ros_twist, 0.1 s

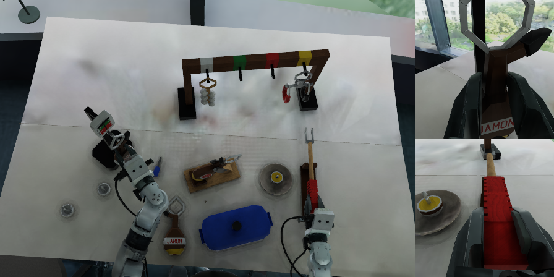R 328 -268 66, 98 0 -20, 0 -100 0, 22. L 409 272 164, 77 64 1, 64 -77 -3, 21. Camera 73 27 1132, 37 1 -93, 6 -100 1

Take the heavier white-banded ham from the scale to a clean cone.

right_twist: {linear: {x: -0.001, y: -0.007, z: -0.002}, angular: {x: 0.00, y: 0.00, z: 0.00}}
right_gripper: {position: 0.000}
left_twist: {linear: {x: -0.031, y: -0.037, z: 0.038}, angular: {x: 0.00, y: 0.00, z: 0.00}}
left_gripper: {position: 0.006}
